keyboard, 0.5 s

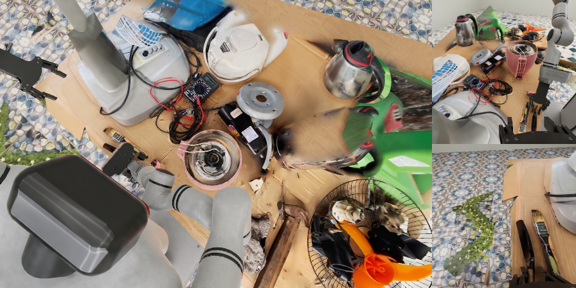R -278 945 183, -46 82 34, 59 0 81, 24. L -403 675 326, 68 71 -18, -25 0 -97, 59. Camera 960, 0 97 25, 100 0 0

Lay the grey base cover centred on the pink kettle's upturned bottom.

R> d1 r37 w2 z26
